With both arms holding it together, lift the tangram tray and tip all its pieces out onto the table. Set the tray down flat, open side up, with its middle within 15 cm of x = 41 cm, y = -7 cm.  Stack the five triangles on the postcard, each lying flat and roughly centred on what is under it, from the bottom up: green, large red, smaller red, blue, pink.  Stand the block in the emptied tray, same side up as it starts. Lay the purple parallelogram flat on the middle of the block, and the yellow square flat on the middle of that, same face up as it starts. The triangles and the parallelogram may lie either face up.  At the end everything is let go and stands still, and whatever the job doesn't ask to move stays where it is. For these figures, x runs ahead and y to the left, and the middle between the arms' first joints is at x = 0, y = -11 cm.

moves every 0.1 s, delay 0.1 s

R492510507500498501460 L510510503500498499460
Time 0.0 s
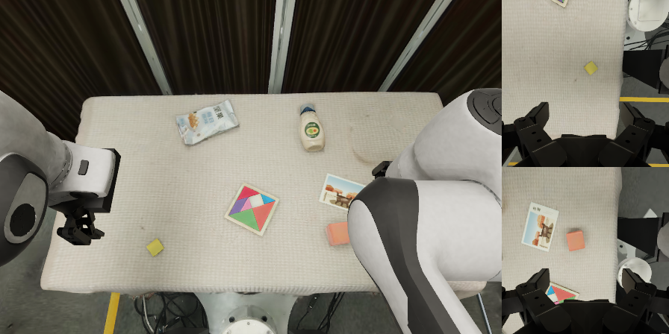C565 R558644289500600498497498400085e556556174 L431642293500600499499499400085e431556176

R484520513500496501460 L520521506500497499460
R479528518500496502460 L526529509500496499460
R480526517500496502468 L525527509500496498466
R482522516501496502478 L523523509501496498475
R481522516500496501488 L524524508501496498484
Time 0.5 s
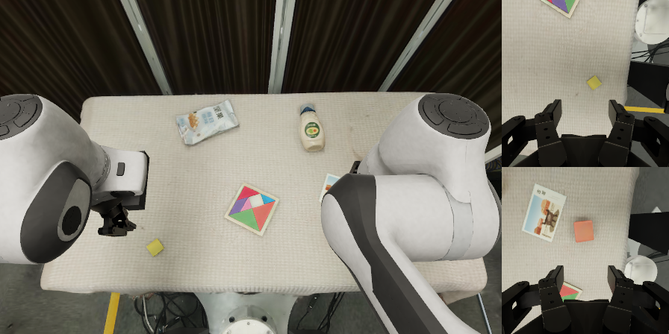C565 R549655296498600498505498400043e557552185 L443653296503600499506499400048e432553183

R481524517500496502500 L525526508500496499493
R481524517500496502500 L524526508500496498500
R481524517500496502500 L523525509500496498500
R480524516500496502500 L523525508501496498500
R481524517500496502500 L523526508501496499500
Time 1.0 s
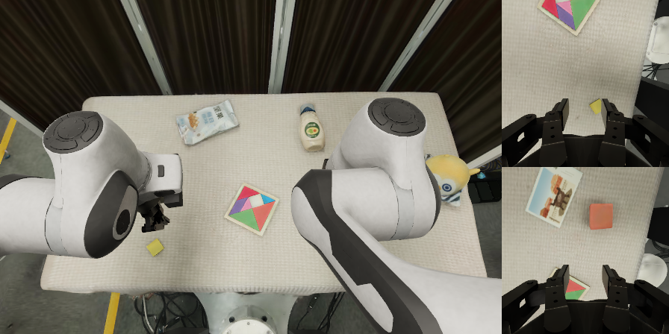C565 R539668304495600498513498401040e556549202 L455667300505600500513499401040e433550196

R482525517500496502500 L524526508501496499500
R482525516500496502500 L523527507500496498500
R482526515500496502500 L522527508500496498500
R483526514500496502500 L522527508500496498500
R483526515500496502500 L522527508501496499500
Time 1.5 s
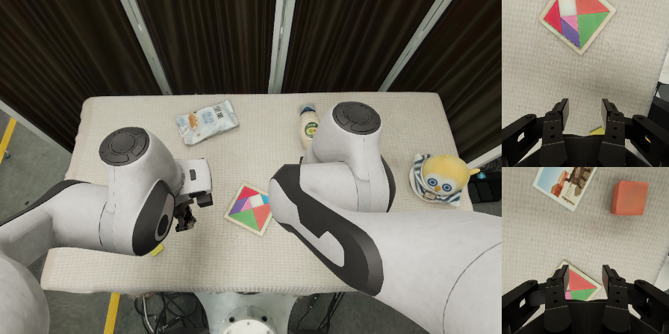C565 R530681312492600497520499402040e553550220 L466681303508600501521499402040e436549212

R484527515500496502500 L521528508501496498500
R484528514500495502500 L520529507501496498500
R486527512500496501500 L517527507500496498500
R489522509500497501500 L514523505500497499500
R492517507 L511517505500497499500
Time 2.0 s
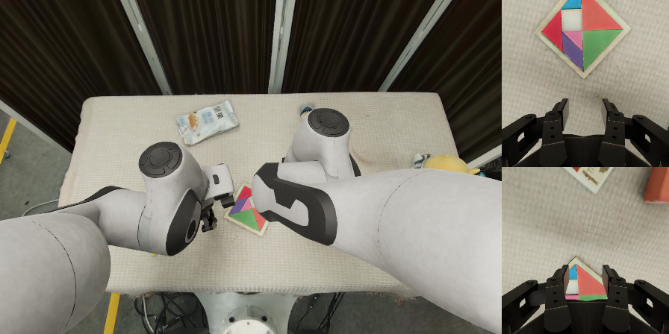C565 R523695318490599497528499404040e550554235 L475695306510599502527499404040e440551228

R496509504 L506510503
R496509503500498501500 L505509502
R496509503 L504509502501499500500
R496511504 L505511502
R497510503500499501500 L505509502
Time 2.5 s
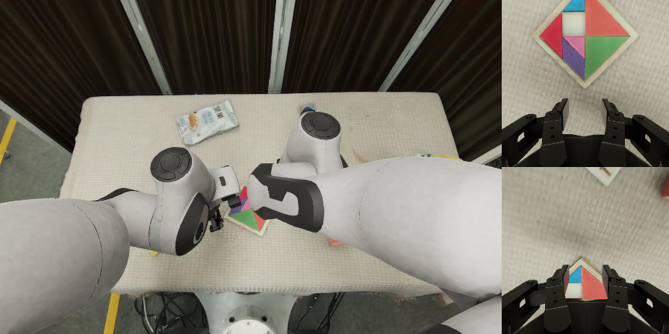C565 R521700320490599496529500404040e549556241 L478700307511599503530500404040e441553235

R497507502 L504507502500499500500
R497507502 L504507502
R497507503500499501500 L503508501500499499500
R497508503 L503508502
R499505502 L502504502
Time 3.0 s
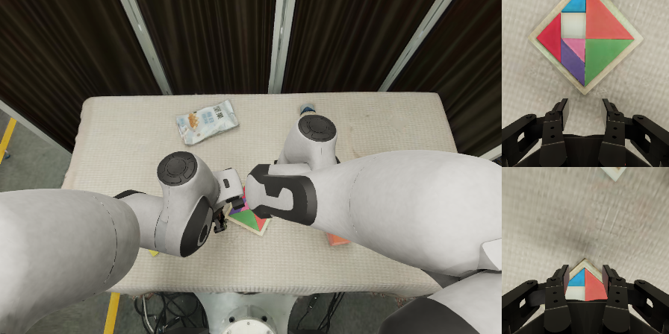C565 R520703321488599496531500405040e548558245 L479703307512599504531500405040e442555239

L502502501
hold
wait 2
R500507500 L502507500
R501512500 L503513500
R501515500500501500500 L504515501500501500500
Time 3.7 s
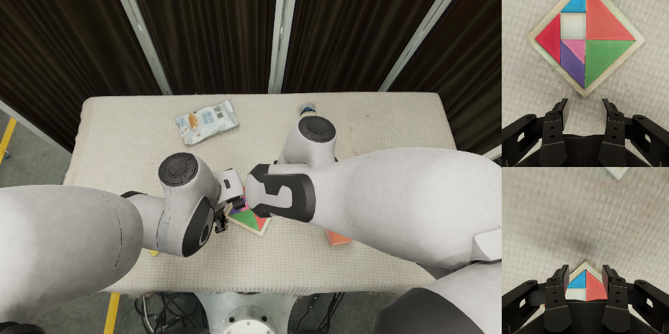C565 R520706321488599496531500405040e548559247 L480706307512599503531500405040e443556241

R501510501 L502510501
R500506501 L500506502
R500506501 L499506501
R500507500 L500507500
R499506500 L501506501
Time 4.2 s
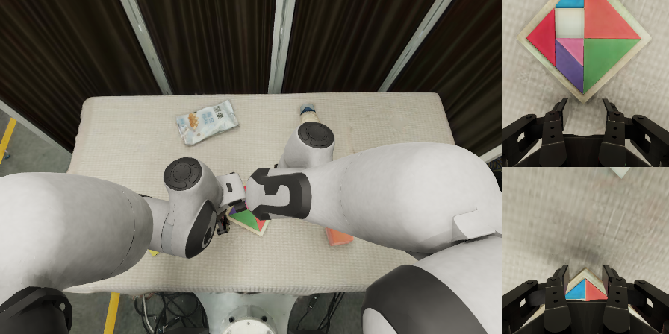C565 R520710321488599496530500405040e547561250 L481710307512599503530499405040e444558246

R499504501 L500504501
R500503501 L500503501
R500503501 L500503501
R500503500 L500503501
R500503500 L500503501
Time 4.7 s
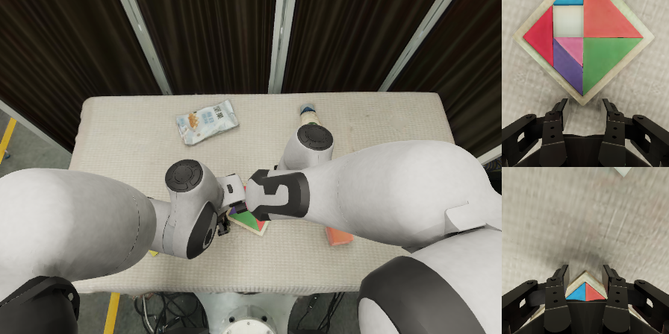C565 R520712321488599496530500405040e547562252 L481712307512599503530499405040e444559248

R500503500 L500503501
R500503501 L500502501
hold
hold
hold
hold
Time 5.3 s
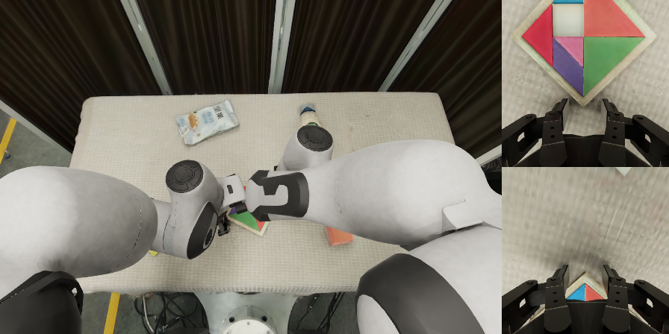C565 R520712321488599496530500405040e547563252 L481712308512599503530500405040e445559249

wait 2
L500501500
L500502500
L500503500
L500503500
L500503500
L500503500
L500503500
L500503500
L500503500
L500503500
L500503500
L500503500
R499500500 L501501500
R499498500 L501499500
R496498499 L503499501
R494499498 L506499502
R494500497 L506500502
R495500497 L504500501
R494500497 L506500501
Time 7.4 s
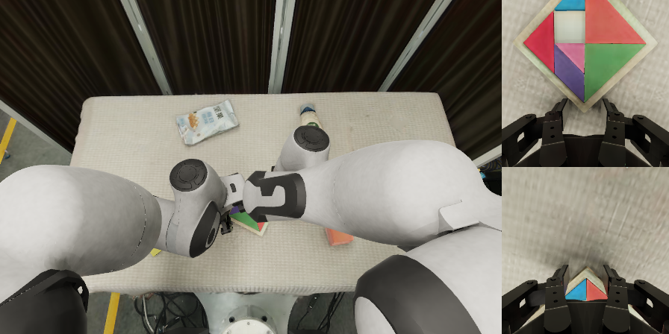C565 R518712320488599496530500405040e546563252 L483712308512599504530500405040e445560249

R491500497 L509500501
R489499496 L511500502
R487499496 L513500503
R487499496500500500460 L513500503501501499460
R487499496499500500460 L514499503501501499460
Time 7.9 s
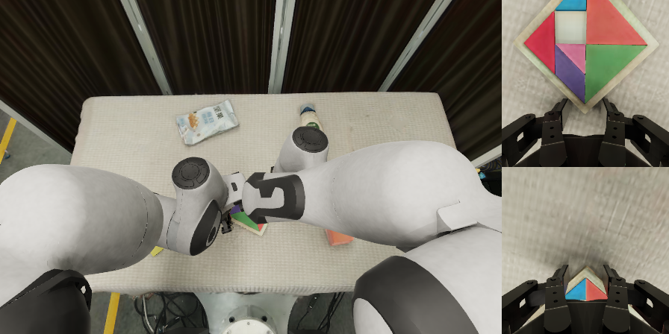C565 R518712320489599497530500405038e546563252 L483712309511599503531499405039e446560249

R487500496499500500462 L513498502501501499461
R487500495499500500463 L514498501501501499463
R487496495499500500463 L514494501501500499463
R487493495 L514491501501500499463
R486484495 L514482501
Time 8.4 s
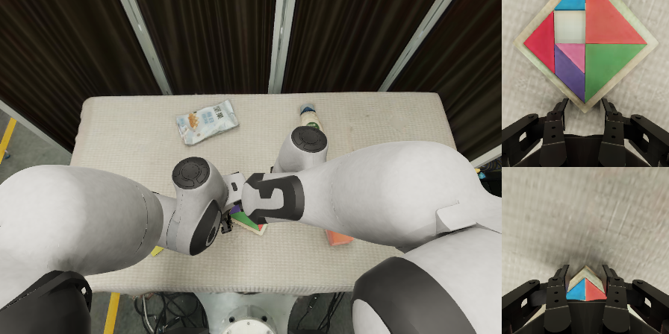C565 R518712320489599497530500405037e546562251 L483712309510599503531500405037e446559247

R486476495 L513474502
R486482494 L513480501
R486494493 L513491500
R486502494 L513500500
R486500496 L513498502
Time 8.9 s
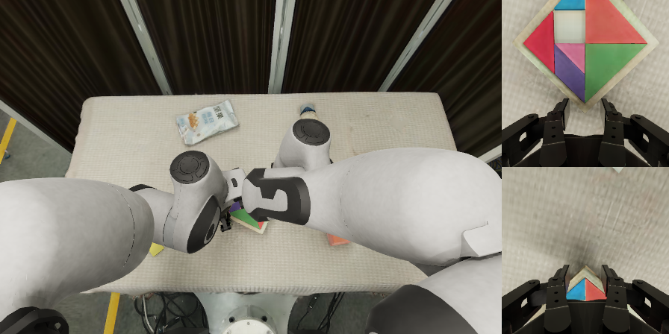C565 R518706320489599496530500405037e547559247 L482707308510599502531499405037e444556243

R486497496 L513495503
R486497496 L514495503
R487498495 L514495502
R487498495 L514495502
R489494494493501499490 L516492502494501496490
R491491493486501497490 L518488501488502494490
R493487495482501495490 L520485503484502492490
R493489495482501495490 L521486503484501493490
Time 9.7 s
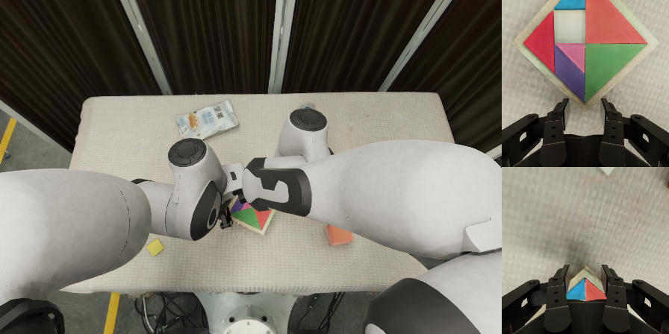C565 R520703319493598481529484406037e547561249 L484704308515598487529484406037e443557245

R496491491482502495490 L523488499484501493490
R497489492482502496490 L524486500484501493490
R497487492482502496490 L524485500484501492490
R497487492482501496490 L524485500484501492490
R498488492482501496490 L526485500484501493490
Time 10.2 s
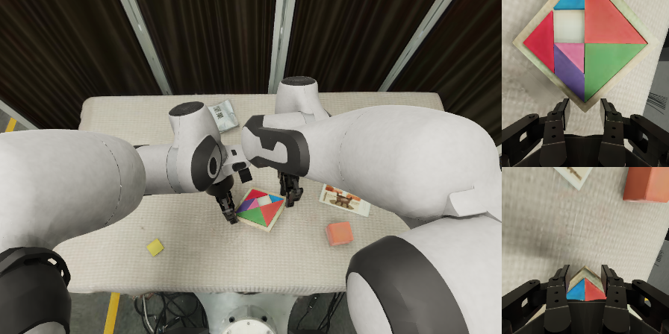C565 R525699316502587452523453415036e546567257 L488699306522588457524453415036e441562253

R499488491482502496490 L527485499483501493490
R500488491482502496490 L527485499483500493490
R499488491483502496490 L527486499483499493490
R499489491482502497490 L527486499484499493490
R499489491482503497490 L528486500484500493490
